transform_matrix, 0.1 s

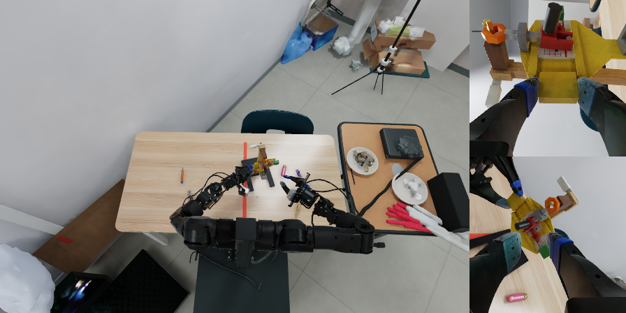R 265 -160 307, 64 75 -18, 62 -36 70, 24. L 349 -30 219, 58 -82 0, -4 -3 -100, 34. Camera -160 24 1328, 46 2 -89, 4 -100 0
right matrix: -0.456 0.617 0.642 0.265 0.557 -0.364 0.746 -0.160 0.694 0.698 -0.178 0.307; gripper: 0.024
left matrix: -0.814 -0.037 0.579 0.349 -0.578 -0.032 -0.815 -0.030 0.049 -0.999 0.005 0.219; gripper: 0.034

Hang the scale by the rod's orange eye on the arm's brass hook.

right matrix: -0.454 0.617 0.642 0.265 0.559 -0.364 0.745 -0.160 0.694 0.698 -0.180 0.307
left matrix: -0.814 -0.054 0.578 0.347 -0.578 -0.019 -0.816 -0.030 0.055 -0.998 -0.016 0.207; gripper: 0.000
